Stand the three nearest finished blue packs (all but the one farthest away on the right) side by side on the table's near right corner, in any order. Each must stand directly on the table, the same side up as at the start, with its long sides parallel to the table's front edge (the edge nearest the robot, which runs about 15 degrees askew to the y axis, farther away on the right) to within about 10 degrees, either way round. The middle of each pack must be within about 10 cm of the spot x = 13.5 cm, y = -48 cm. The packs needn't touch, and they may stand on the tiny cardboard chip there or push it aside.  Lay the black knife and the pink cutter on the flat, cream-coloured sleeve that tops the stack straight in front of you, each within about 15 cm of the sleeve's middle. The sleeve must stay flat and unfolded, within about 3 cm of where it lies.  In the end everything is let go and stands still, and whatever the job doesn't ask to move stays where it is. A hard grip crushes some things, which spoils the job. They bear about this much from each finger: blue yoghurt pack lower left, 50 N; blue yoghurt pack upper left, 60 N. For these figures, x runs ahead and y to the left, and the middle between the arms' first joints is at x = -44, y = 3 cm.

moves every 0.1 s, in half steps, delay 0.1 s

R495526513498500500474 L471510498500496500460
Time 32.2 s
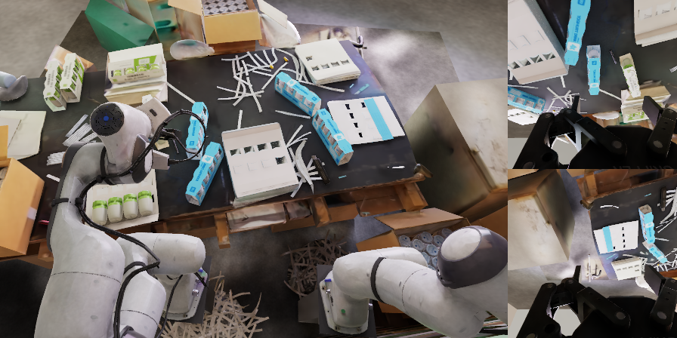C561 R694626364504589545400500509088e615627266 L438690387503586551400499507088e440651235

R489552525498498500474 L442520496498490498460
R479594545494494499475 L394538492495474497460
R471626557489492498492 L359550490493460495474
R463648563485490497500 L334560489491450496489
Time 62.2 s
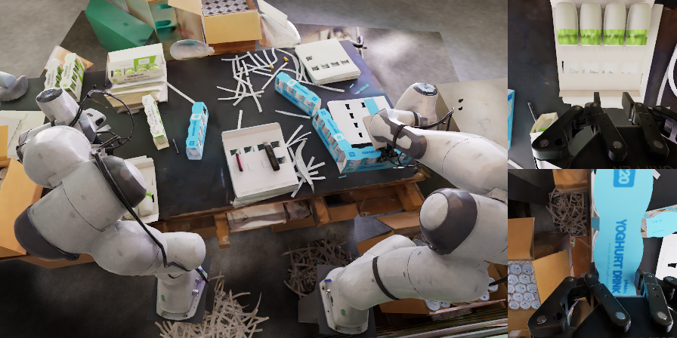C561 R636735398499600499488501599051e613625290 L371735390500600500403500477036e434624299

R638562525
R606608528
R564638533498498492490
R536654533496498489490
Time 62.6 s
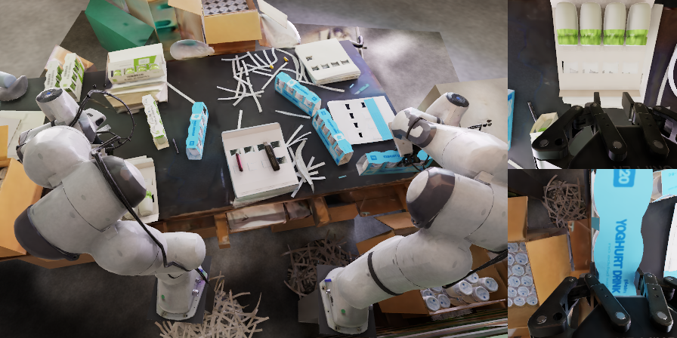C561 R656744397495600502490497599051e609626300 L371735390500600500403500477036e434624299

R521636532494498489490
R513612532496498493490
R513572530
R515538532
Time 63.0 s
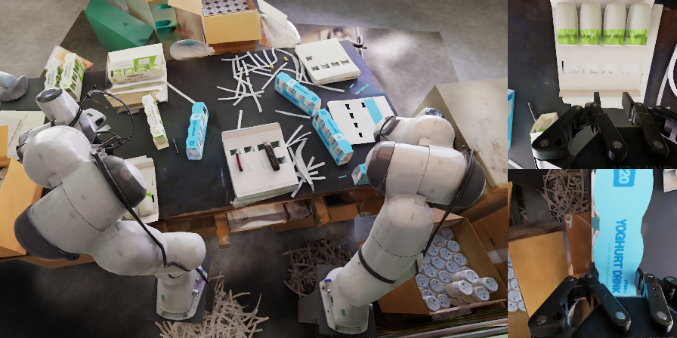C561 R657765398501600498489502599051e598632322 L371735390500600500403500477036e434624299

R515506530507500503490
R514490528509500504490
R511486524510500506490
R509488521508500507490
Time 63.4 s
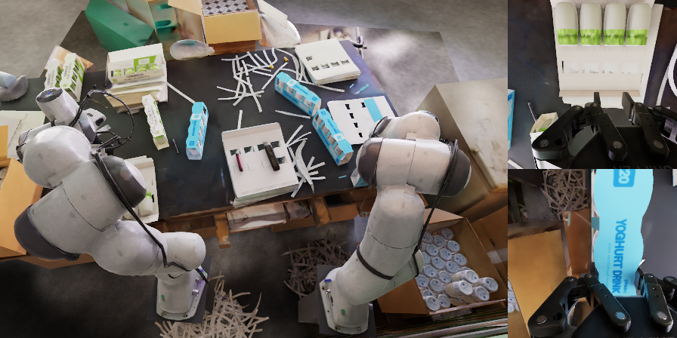C561 R658770400502600497489504599051e596635327 L371735390500600500403500477036e434624299

R506490519507500505490
R504490518507500505490
R503490516505500505490
R503494512
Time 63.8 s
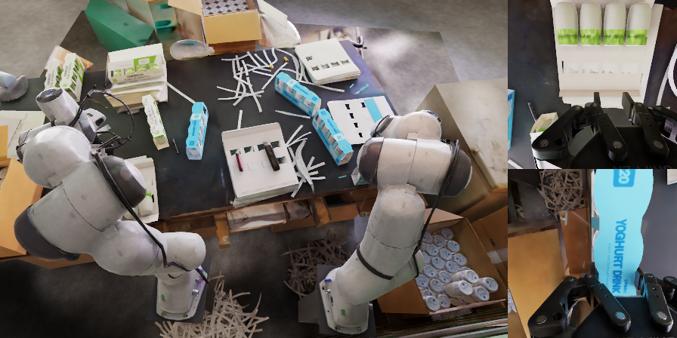C561 R659769401501600499489501599051e596635328 L371735390500600500403500477036e434624299

R501496504
hold
R495500497
R496500499
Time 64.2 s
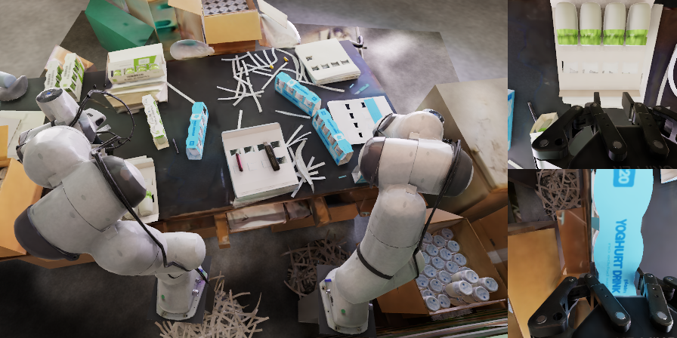C561 R659768402500600500489500599051e597635328 L371735390500600500403500477036e434624299

hold
hold
hold
hold
R500514500 L523502520500502500540
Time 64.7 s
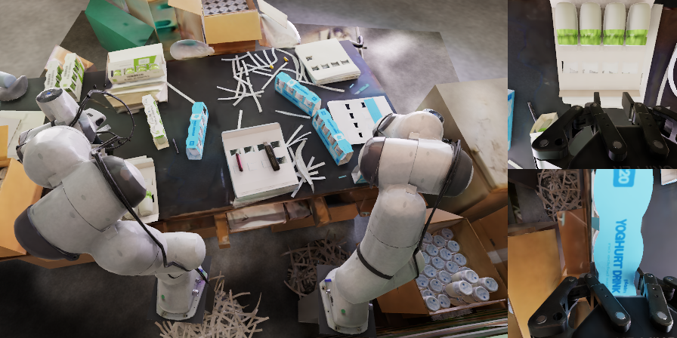C561 R659768402499600500489500599051e597635328 L371735390500600500403500477036e434624299

R500526500 L546506541500502500540
R500538498 L584510576500508500540
R505548497 L614516602500510500539
R511540496 L633522621500514498527
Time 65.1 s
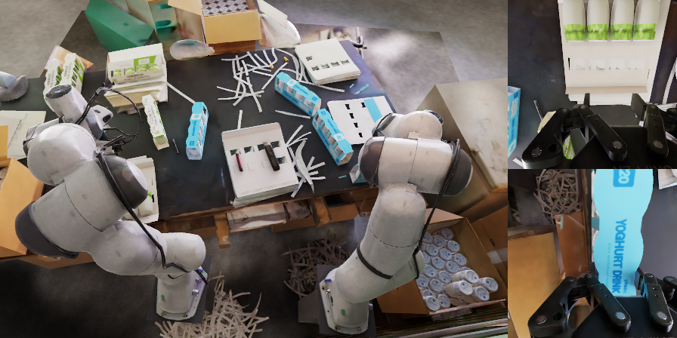C561 R657770403497600501489499599051e597636328 L378735396499600501402499479068e434624300

R516530497499498494490 L637530630498514498514
R516520497499500494514 L634534637497512497500
R515520495499500494514 L629536642497512497500
R515518495499500494514 L628536648495512497500
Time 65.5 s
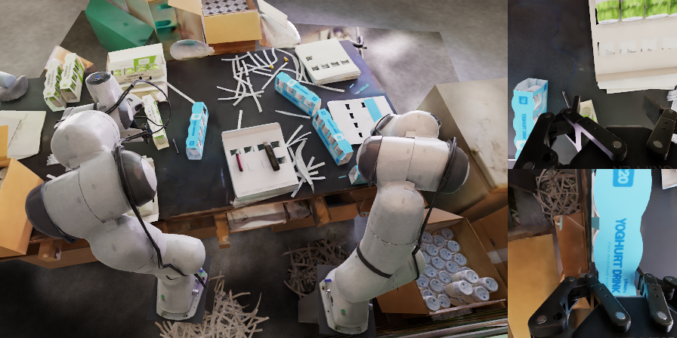C561 R657772403497600501489499599053e597637330 L400736412498600502401498488089e437624307

R513520495499500494508 L629536650495512495500
R510494488 L631538652495512495500
R504466489 L633542651495512495500
R500416490 L634552647493512495500
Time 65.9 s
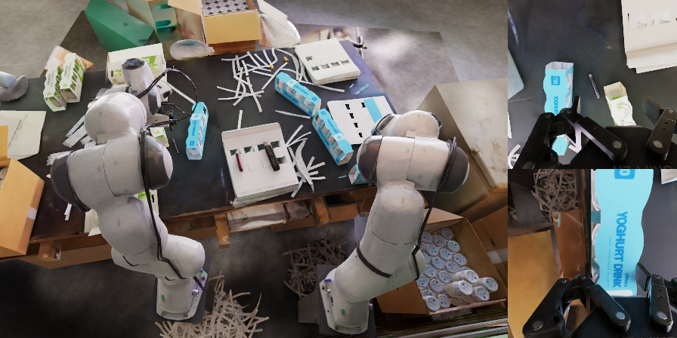C561 R659771404499600502489498599065e597636329 L420739431497600503400498496089e442627321

R492370491 L636562645492512493500
R461356510497480503500 L623586631492510493500
R432362527499460506500 L609606618490510494500
R413400541499438506523 L575614584490506494500
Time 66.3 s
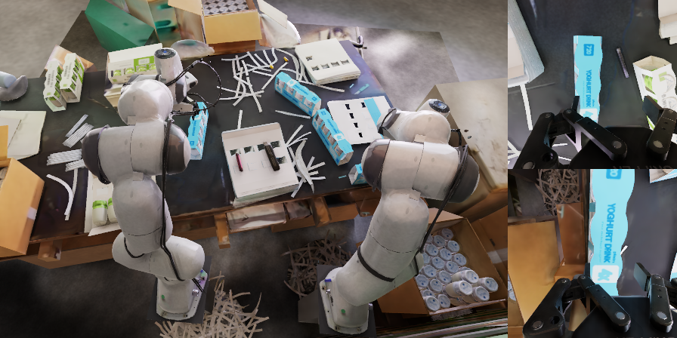C561 R660756406502600501483499599065e597632323 L439744449497600504400497503089e449633336

R407436551497422503523 L546614560492502491500
R404470560493414497522 L523584538494498491500
R408490565492410493508 L511554524496498491500
R410502569492410491500 L510530516496498491500
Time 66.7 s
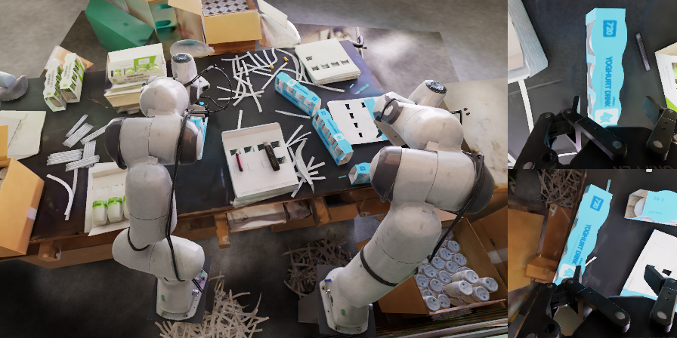C561 R646744416497600504447495585088e598630317 L446757457496600501400496506089e453641347

R418508573492410491500 L509520514498498490500
R422512574492410491500 L509520512498498490500
R423514578492410493500 L510522510496498491500
R423518580493412495500 L508524509496498491500
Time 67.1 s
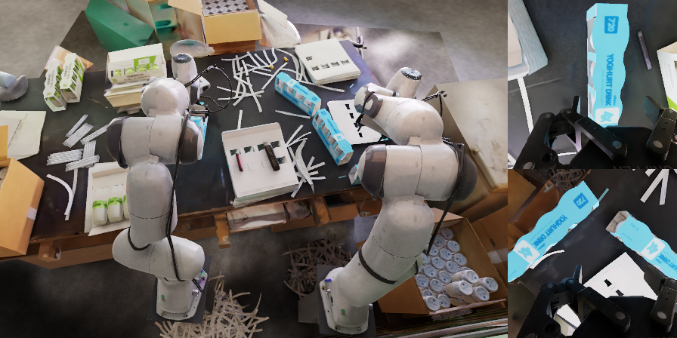C561 R632744428499600503414498550087e594632322 L446757458497600502400496505089e453642348

R424520582493412497500 L506522509496500493500
R424528582493412497500 L503516505
R424534582493412497500 L502506502
R429554577495418497500
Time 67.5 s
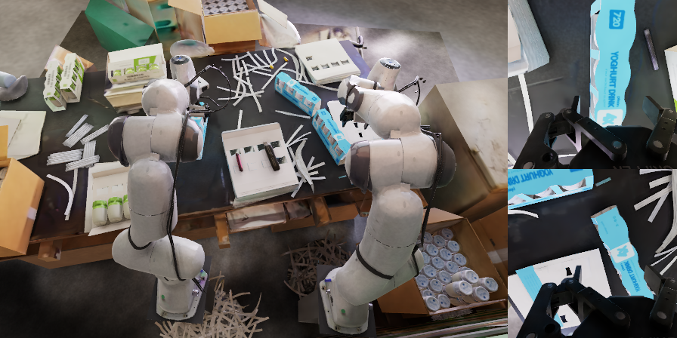C561 R619745441499600502400499505087e590638331 L446761459500600501400500504089e452643350

R436572571495424497500 L503492497
R457582548495448497500 L501492496
R478582529495472497500 L501494496
R495558515495488497500 L499496494
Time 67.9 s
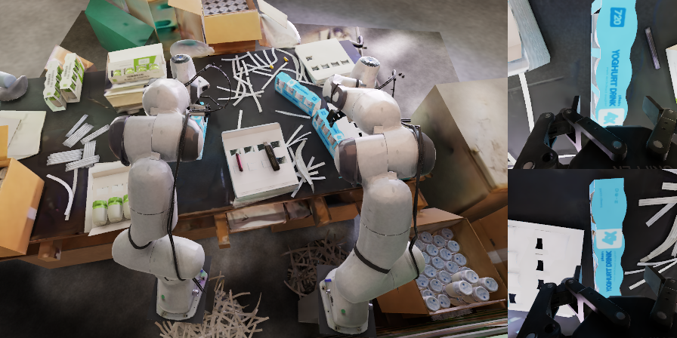C561 R609754450499600501405499469087e587645339 L447760459500600500400500505089e452644351

R502532508 L499498494
R501510504 L499498494
L499498494
R496498499 L499498494
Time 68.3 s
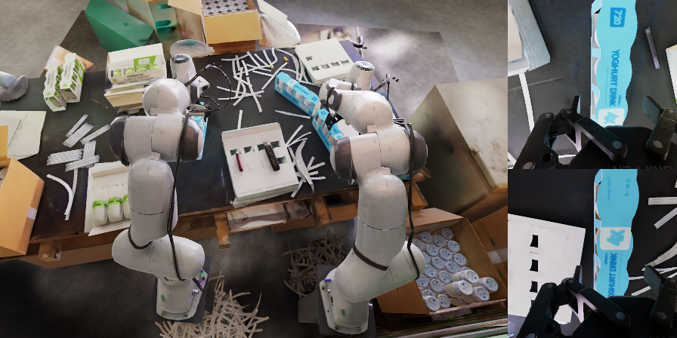C561 R609760452500600500406500466087e586649343 L447760459500600500400500505089e452644351

R495502497 L499498494
R495502495 L499498494
R497502495 L499498494
R497502497 L499498494
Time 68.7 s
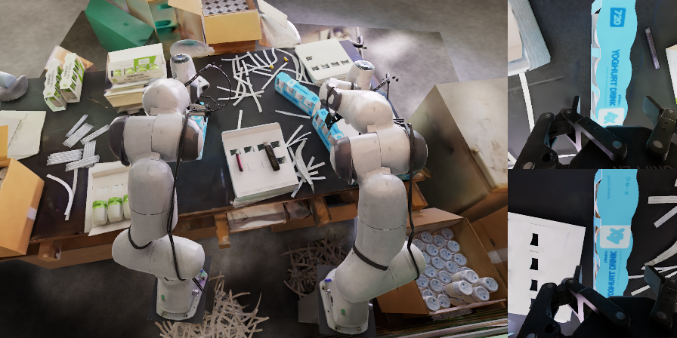C561 R609760452500600500406500465087e586649343 L447760459500600500400500505089e452644351

L499500494
L499500496
hold
hold
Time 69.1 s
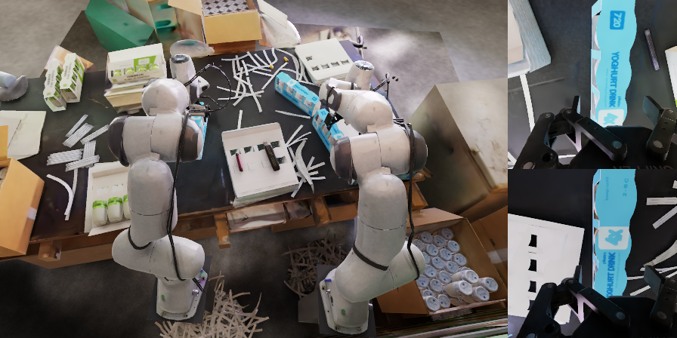C561 R608760451500600499406499465087e586649343 L447760459500600500400500504089e452643350

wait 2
R498518502 L499518504
R497536505 L496536509
R495558507 L496558511
R496572511 L496576517
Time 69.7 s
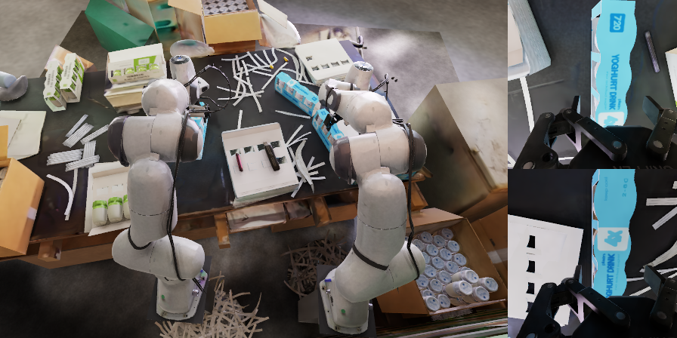C561 R608762451500600498406499465087e586650344 L447761458501600499400501505089e452644351

R499570515 L496578519
R503560514 L498574521
R504536511 L502552520
R504516511 L504532520
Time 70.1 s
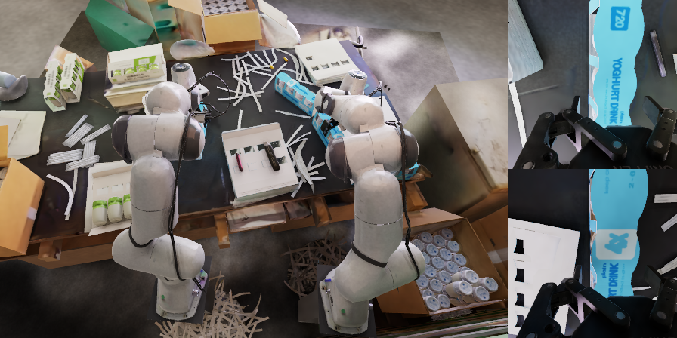C561 R607772451500600497406499466087e585654348 L446770457500600499400500504089e453647354

R504500509 L504516520
R502494510504498501500 L504510520
R502496508504498501460 L504508518502500500460
R501498504504498501460 L501508516500500500460
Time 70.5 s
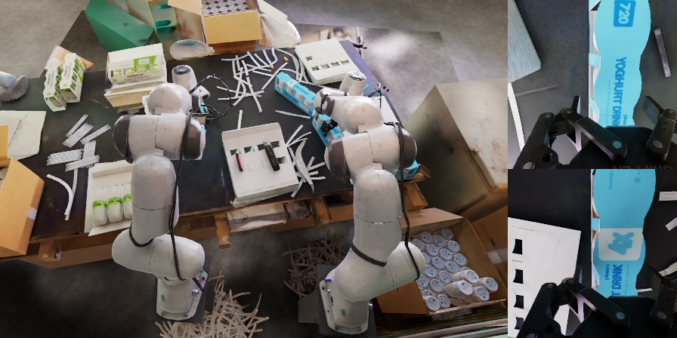C561 R607773452501600498406500466087e585655349 L446772458500600500400500504088e453648355

R500498502504498501460 L501508512500500502460
R502500500502498502460 L500506508500500502460
R503500497502498500460 L503506503500500502460
R503502497502498500460 L501506504500500502460
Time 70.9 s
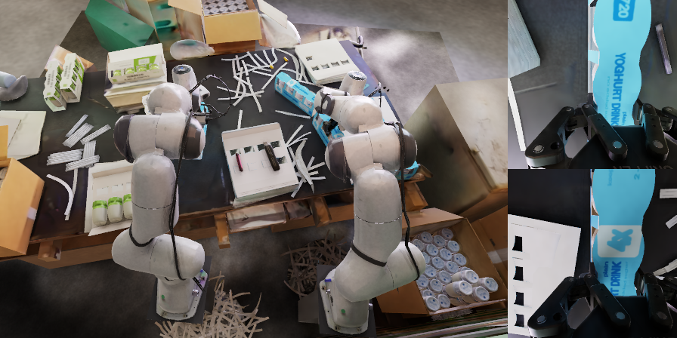C561 R607773453500600499406500466052e585655348 L446772459500600500400500504054e452648356

R503502497502498500460 L501506504500500502460
R503502497502498500460 L501506504500500502460
R503502497 L501506504
R503502497 L501506504
R503502497 L501506504
R503502497 L501506504
R503484497 L501486504
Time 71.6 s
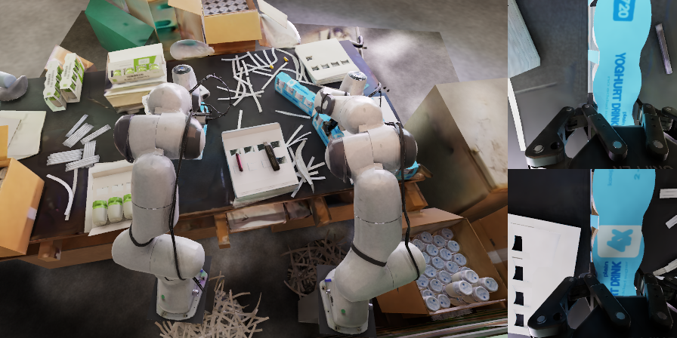C561 R607773453500600499406499465052e585655348 L446772459500600500400500504053e452648356

R503468497 L501464504
R503440497 L500444502
R503412497 L500424502
R503396497 L500424502
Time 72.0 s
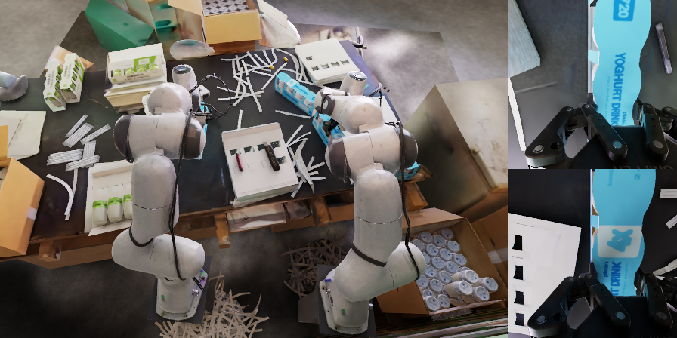C561 R607772453500600499406500465052e586654348 L446772460500600500400500505053e452648356

R503386493 L500428498
R502404491 L499436494
R502426491 L497444488
R502448491 L495448487
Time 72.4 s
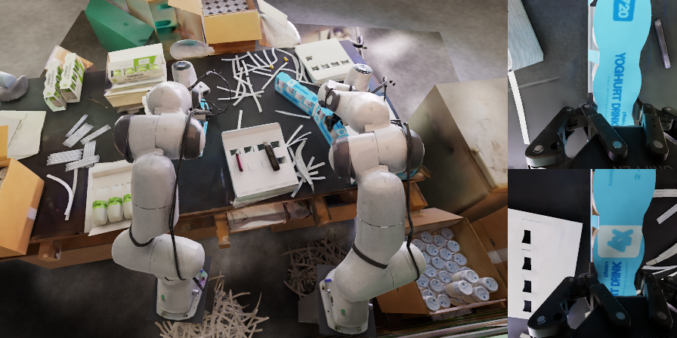C561 R607763454498600501406498465052e587651345 L447769461501600500400501505054e452648355

R504460491497500495490 L495448487
R504464491497500495490 L496450489
R504464491497500495490 L494460491
R502464491497500495490 L494476493
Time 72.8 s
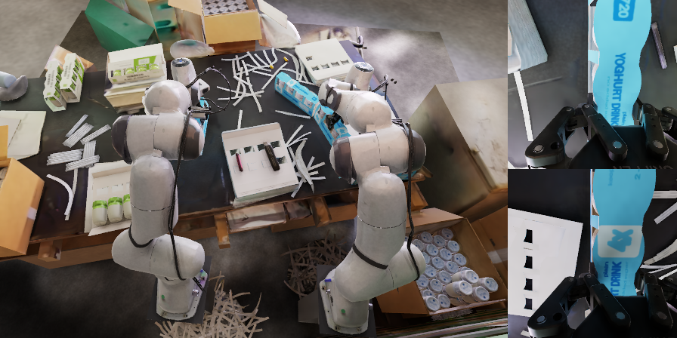C561 R607762453498600501407498464052e587650344 L447764461501600500400501505054e452646354

R499470496 L494494493
R498478498 L496510493
R498492500 L499514494
L500512500
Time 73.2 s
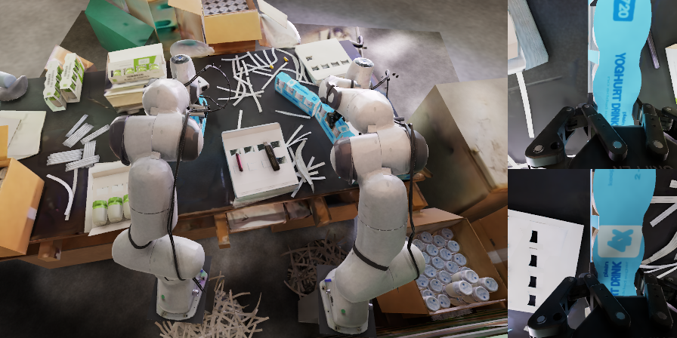C561 R607757452500600500407500464052e586648343 L446762459500600500400500505054e452645352

R502508502 L499506506
R502510502 L501500512
R502510502 L499500513
R503508503 L500500508
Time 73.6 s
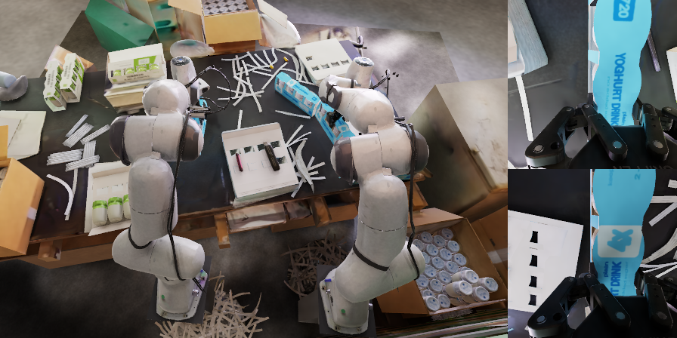C561 R607757452500600499406500465052e586648343 L446762459500600500400500504054e452645352

R503508503 L499502506
R503506503 L499502504
R501502506 L499502504
R501500506 L499502504
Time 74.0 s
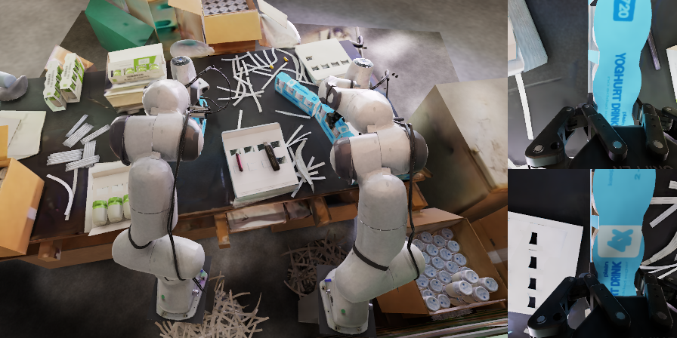C561 R607758452500600499406500465052e586648343 L446762459500600500400500504054e452645352

R501498506 L499502504
R501498506 L499502504
R501498506 L499502504
R501498504 L499502504
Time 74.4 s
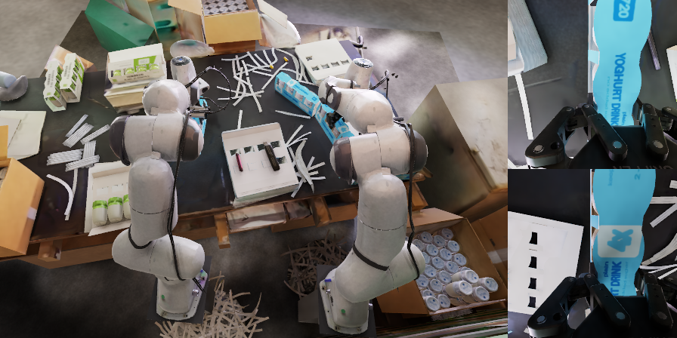C561 R607758452500600499406500465052e586648343 L446762459500600500400500504054e452645352

L501500504
L501500504
hold
hold
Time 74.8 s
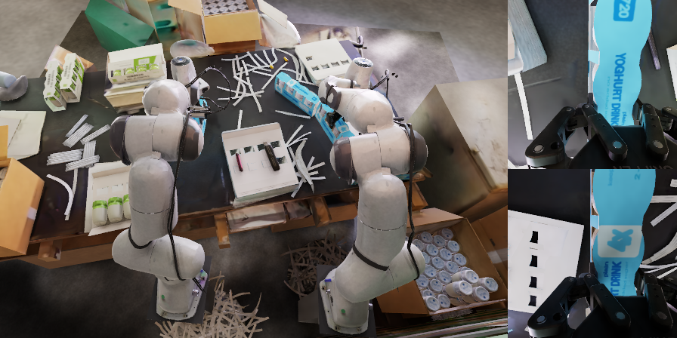C561 R607757452500600499406500465052e586648343 L446763460499600500400499504053e452645352

hold
hold
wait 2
R515500495500518500490 L507496474498498498490
R534500487500536500490 L514494450
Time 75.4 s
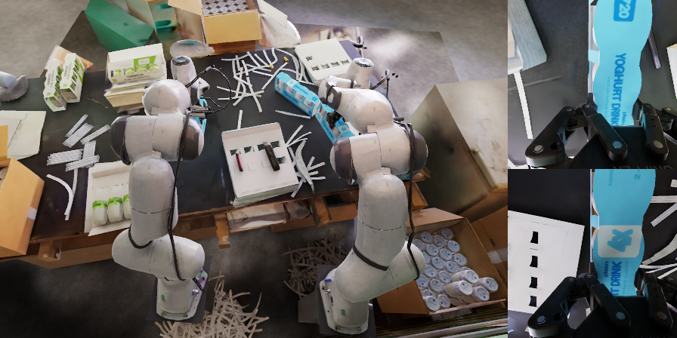C561 R608758452500600499406500466052e586648343 L446763460499600500400499504053e452645352

R549500481500556502490 L529490406498492498490
R556500474500568502490 L542486362500488498490
R553502470501576504490 L553476321502486498490
R546504467501580506490 L558468293502484498490
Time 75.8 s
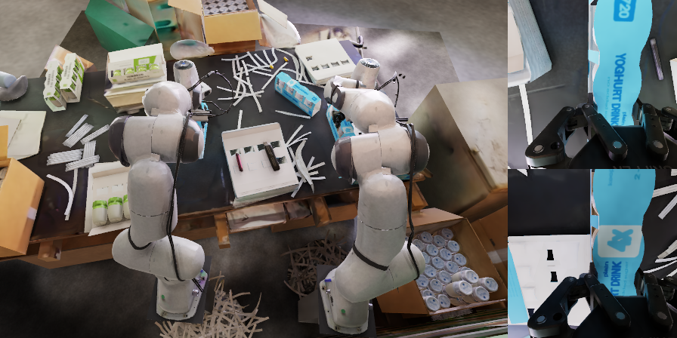C561 R616757451502600499400502492052e587648343 L449764453499600499400499500053e453641348

R540502469503580505490 L558466277502484498490
R538502467503580505490 L555468271502482498490
R536500468503580505490 L550484287503486495490
R536500468503580505490 L547498302503488495490
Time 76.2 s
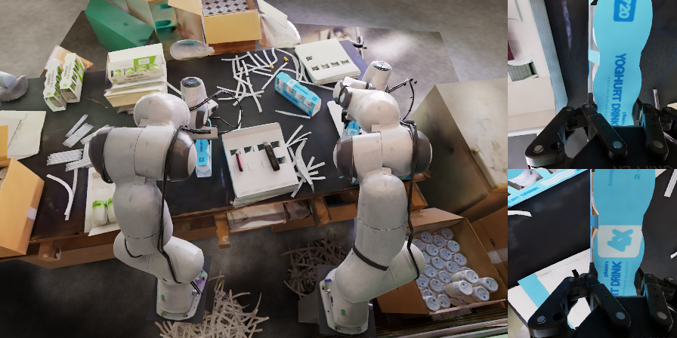C561 R625758448502600498405502532052e588648343 L458761427498600498400498491053e452631330

R536498468503582505490 L533518350505494495490
R536500468503582503490 L524534393505498497490
R538500469505582503490 L515534435
R538500469505580503490 L508532463
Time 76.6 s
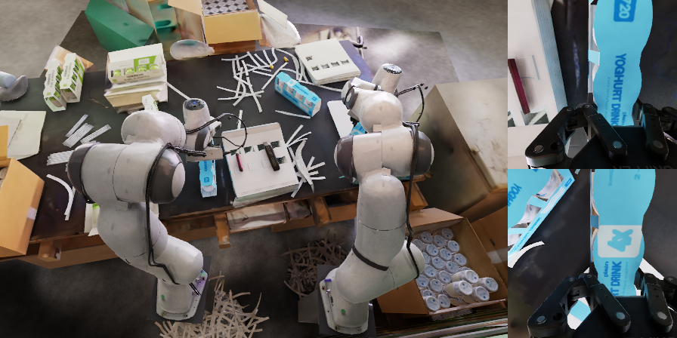C561 R633758444502600498427502568052e589647342 L463765407499600498401499487053e449626317

R538502469505580503490 L508516480
R541502471503582503490 L508508488
R549504469503574503490 L508502490
R554504468503568503490 L508502488
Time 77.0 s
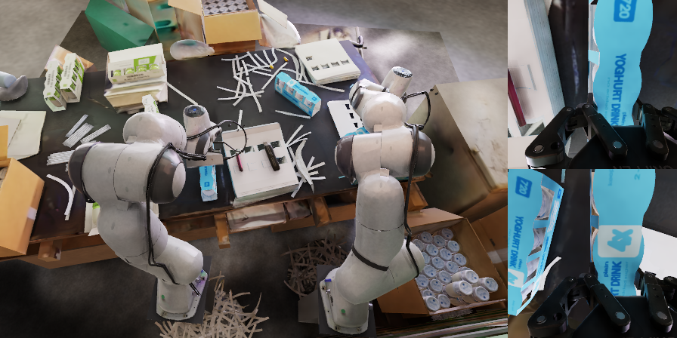C561 R641758440501600499460502592052e589647342 L463768405499600499401499487053e449626318

R573514458503544503490 L508500488
R587526450503526503490 L508500488
R574550455503514503490 L508500488
R557570463503506505490 L504500489
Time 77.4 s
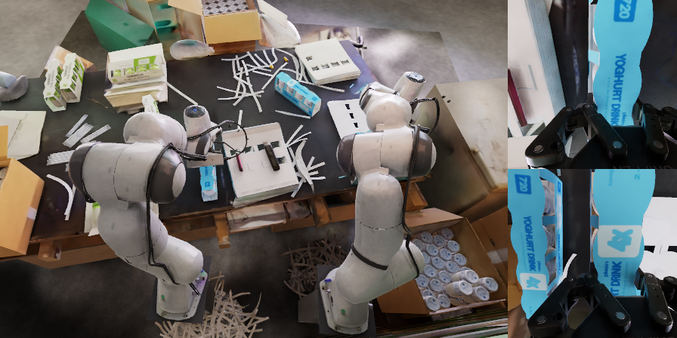C561 R653760435502600498482502598052e590648343 L463768404499600500401499487053e449626318

R528568478503502505490 L502498489
R504560489 L499496494
R493544497 L499492496
R490530500507498503490 L500492498
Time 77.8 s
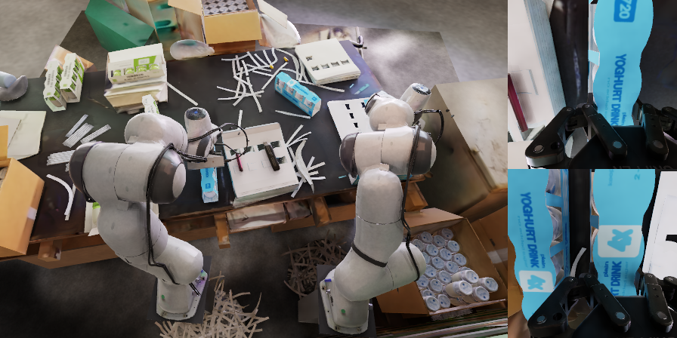C561 R659769431501600497484503599052e593651346 L464769403499600500401499487053e449626318

R492518491507498503490 L498492498
R498512482507498505490 L498494498
R500506471505500505490 L498496498
R501504465505500505490
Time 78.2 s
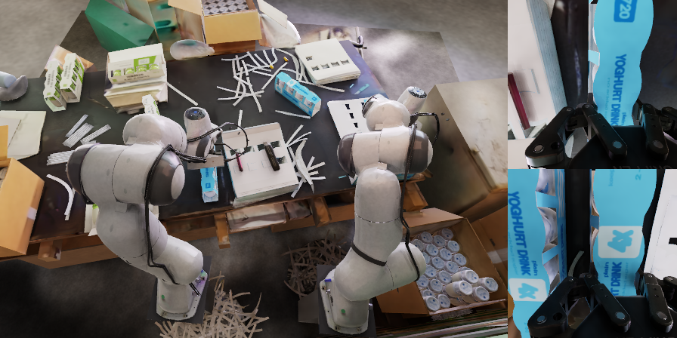C561 R659772431502600498484502599052e593653348 L464768403500600501401500487053e449625317

R499502459503500505490
R500500453503500505490
R499500455
R495500460
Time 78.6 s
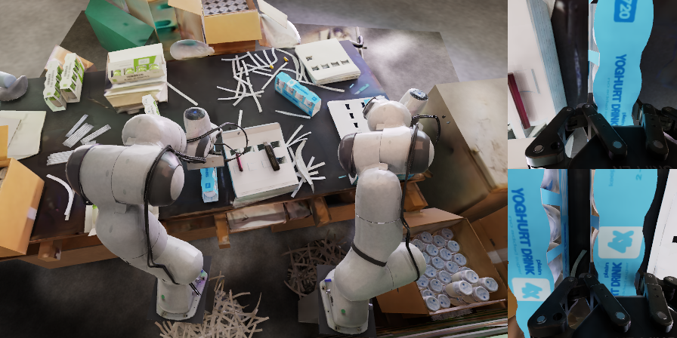C561 R660773429502600499484502599052e593652347 L464768403500600501401500487053e448625316

R493500467
R490500472
R489500476
R489500480
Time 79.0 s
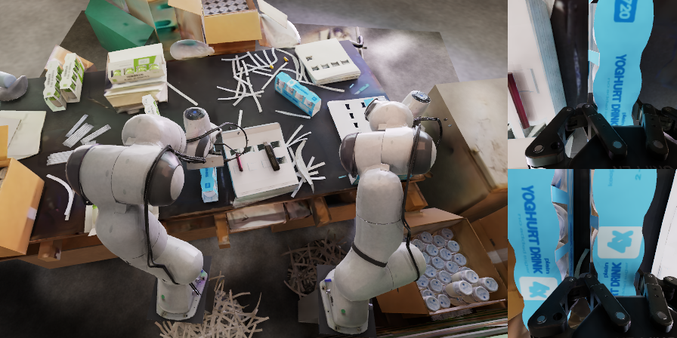C561 R661773427501600499484501599052e593651346 L464768403500600501401500487053e448625316

R490500484
R492500490
R493500495
R494498501
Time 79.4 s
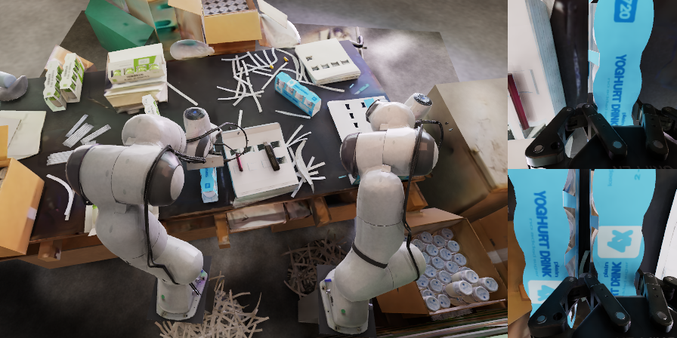C561 R660773425500600500484500599051e593649345 L463768403500600500401500487053e448625316

R497498503
R499498504
R501498504
R501498506
R501506504 L500514502
R501512504 L500526502
R503512503 L500536502
R503512503 L501544504
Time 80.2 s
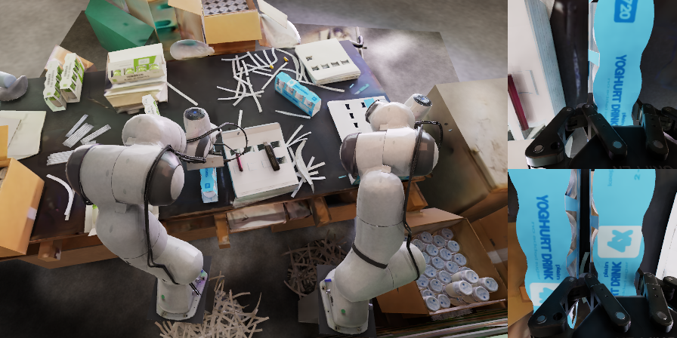C561 R659773424500600500484500599051e593649344 L463768403500600500401500487053e449625317

R503512503500500500514 L501538506
R503512503500500500513 L504530507
R503512503500500500513 L504522507502500498514
R503512503500500500508 L503518505502500498512
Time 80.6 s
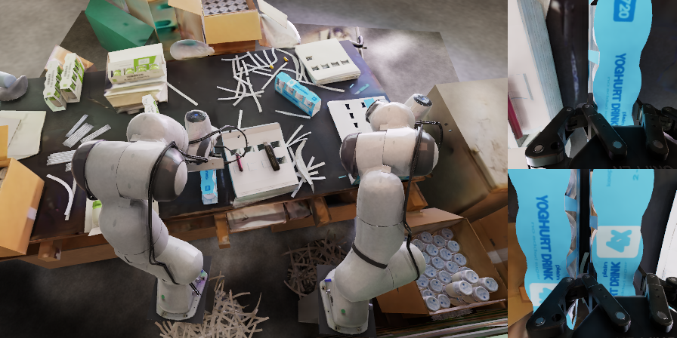C561 R659773424499600500484500599060e593649344 L463771402499600499401499487053e450626319

R504480501 L504516507502500498512
R504448501 L503516505502500498507
R500394500 L504490499
R493346497 L503462495
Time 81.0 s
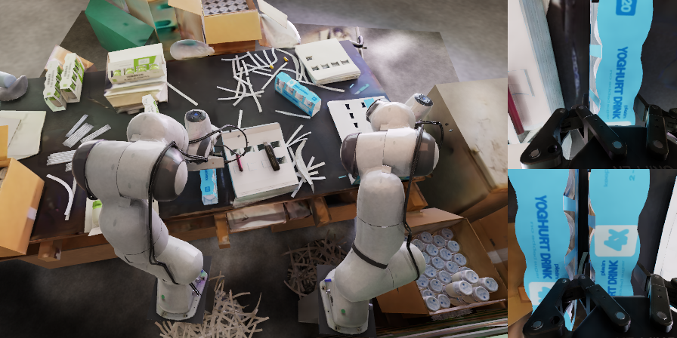C561 R659771425499600501484499599064e593648343 L463771404499600501401499487065e449626319

R441340490498492498500 L501414494
R391354481498484498500 L498366492
R341408467496474499523 L459346482
R316456456494466499523 L416348471
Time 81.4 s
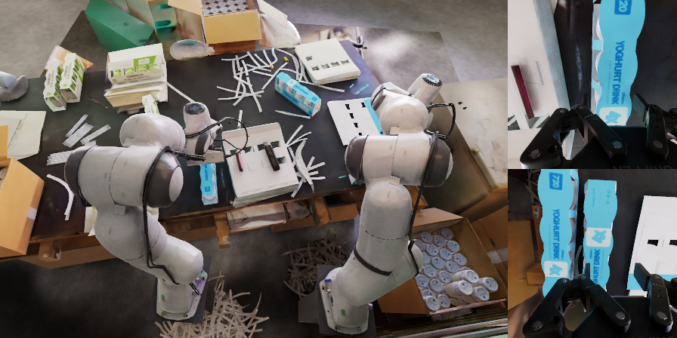C561 R652748427499600503477497597065e591639332 L464761406500600500401500487065e447625313

R307492448494462499523 L366386459
R315504450495460497509 L334426452
R322506453497460495500 L321462449
R325502456499460496500 L323484446
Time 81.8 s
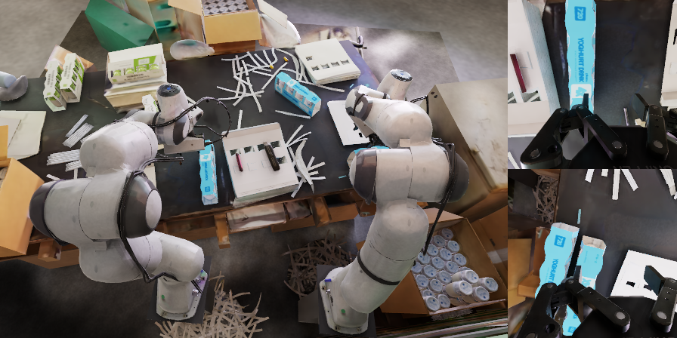C561 R622745423498600500457499590087e590631319 L446742404501600502401501486065e440623297

R324500460499460496500 L329494447
R324496462502458498500 L333494448
R327496466501458496500 L336492452
R329496467501458496500 L336486454
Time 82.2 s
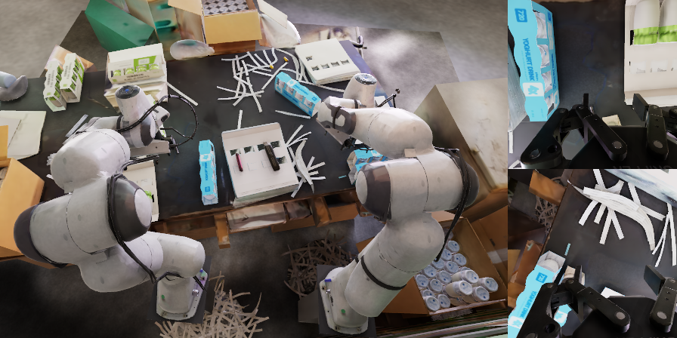C561 R592745419498600500438499578087e590628311 L418740399501600502401501486065e436624291

R332498469501460494500 L333480458495504503500
R334500470501460494500 L332480461495502503500
R335500474502458491500 L339482465495502503500
R336498478502458491500 L344490470492502502500
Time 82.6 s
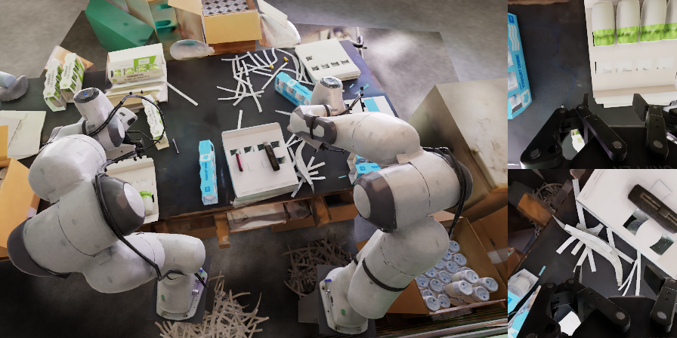C561 R563745414496600499422498562087e586627309 L393736394501600504401502486065e434624290

R335498487502456491500 L372498477490504502500
R336504490502456491500 L398504483488502503500
R335510495500456490500 L441508494490502502500
R331516494500456490500 L473512500490502500500
